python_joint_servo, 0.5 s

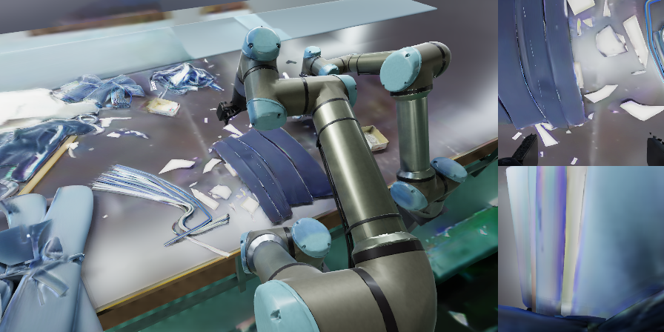R joints 91 -57 82 -115 -90 -68, 681 -154 94, -1 0 -100, -94 35 1, 76. L joints 73 -127 113 -103 -83 -15, 366 358 410, 45 0 -89, 1 100 0, 87. Camera -227 612 888, 61 -30 -74, -44 -90 0
right.servo_j([1.593, -1.002, 1.433, -2.012, -1.576, -1.187])
right.gripper.move(0.076)
left.servo_j([1.271, -2.217, 1.975, -1.794, -1.452, -0.255])
left.gripper.move(0.087)

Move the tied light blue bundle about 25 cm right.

right.servo_j([1.460, -1.033, 1.480, -2.031, -1.576, -1.320])
right.gripper.move(0.037)
